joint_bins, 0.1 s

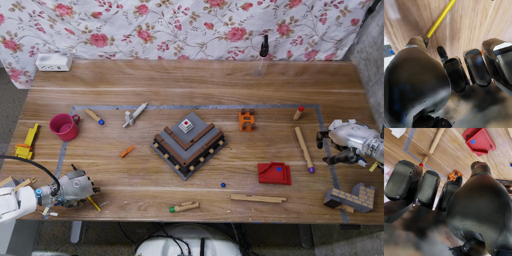R joints -77 -66 38 -110 -8 18 56, 467 -382 271, -3 26 -97, -99 -11 0, 29, tips 1 -152 239, 2 -189 239, 9 -150 145, 31 -152 139, 49 -153 126. L joints 79 67 -12 -97 68 -54 6, 387 355 37, 7 8 -99, 75 -66 0, 19, tips -31 157 224, -31 187 222, -17 159 128, 3 163 122, 21 171 111. Camera 109 -12 1041, 49 1 -87, 2 -100 0

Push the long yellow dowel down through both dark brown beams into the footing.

128 128 128 128 128 128 128 80 128 128 128 128 128 128 128 128 128 128 128 128 128 128 128 126 127 131 129 131 129 130 55 128 128 128 128 128 128 128 128 128 128 128 128 128 128 128
